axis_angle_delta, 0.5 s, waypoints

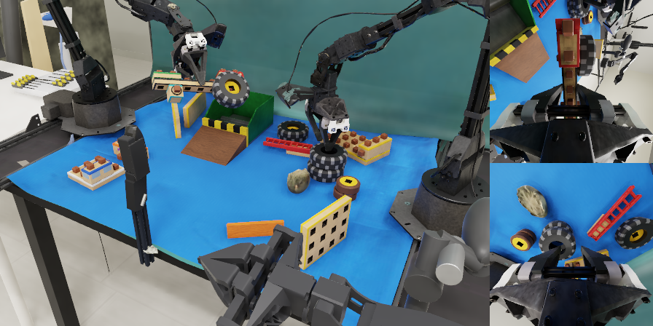R 107 -173 70, 0 0 -100, 72 69 0, 43. L 20 120 191, -39 -66 -64, -32 -56 76, 31. Camera -777 -448 546, 75 42 -51, 49 -87 0

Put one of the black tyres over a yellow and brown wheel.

right position: 0.0 0.0 -0.4; rotation: -0.14 0.95 0.29 0.1; gripper: 3.8
left position: 0.0 0.0 0.0; gripper: 0.0
